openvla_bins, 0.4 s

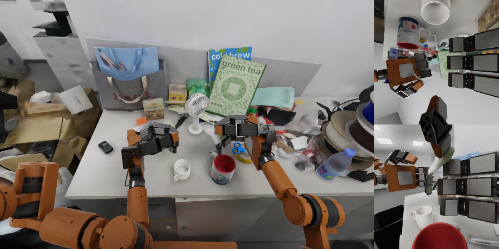R 94 21 594, -98 8 -16, 13 -28 -95, 11, tips -134 -61 123, -116 -78 115, -87 -99 113, -67 -126 102. L -39 40 571, 99 -13 5, -4 7 100, 35, tips -134 61 127, -131 103 125, -106 129 125, -82 154 114. Base. Head 0 46. Camera 656, 1 -69 -72

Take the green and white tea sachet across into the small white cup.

82 140 135 114 132 122 22 128 128 128 128 128 128 128 128 128 128 128 128 128 128 128 128 128 128 73 128 128 128 128 128 128 128 128 128 128 128 128 128 128 128 128 128
